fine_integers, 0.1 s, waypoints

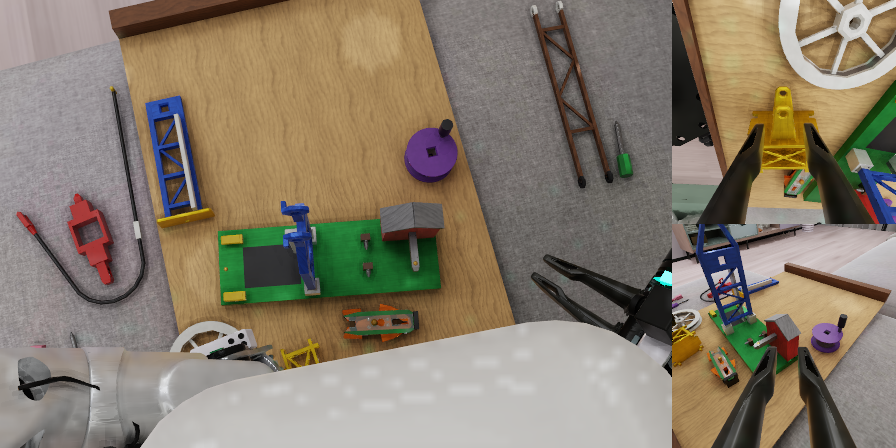R 207 -184 152, 71 66 -25, 68 -74 0, 14. L 163 82 61, 3 -16 -99, 99 16 0, 26. Camera 163 17 781, 19 -4 -98, -20 -98 0
20734,-18389,15242,-20302,-7929,-15803,1363,16260,8152,6130,19502,22986,-1577,2566

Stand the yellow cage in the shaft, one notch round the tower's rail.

20771,-18348,15167,-20344,-7899,-15717,1331,16152,8158,5837,19540,22977,-1638,2498
